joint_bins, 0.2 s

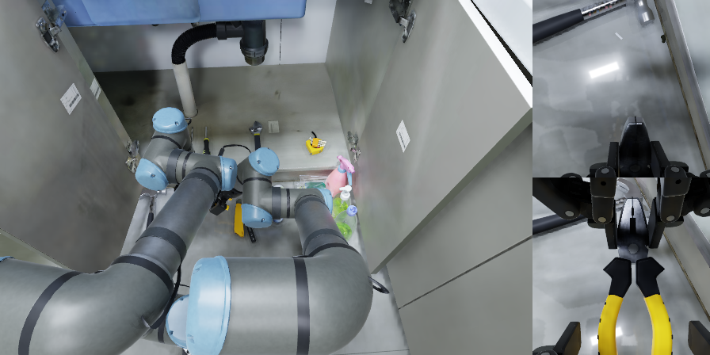R joints 86 -98 141 -141 -57 -74, 383 112 116, 18 55 -82, 95 -31 0, 88. L joints 75 -100 125 -115 -88 -87, 406 183 148, 2 5 -100, 95 -31 0, 29. Camera -132 -23 1007, 54 -4 -84, -7 -100 0

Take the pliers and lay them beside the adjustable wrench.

128 128 128 128 128 128 137 128 128 128 128 128 128 0
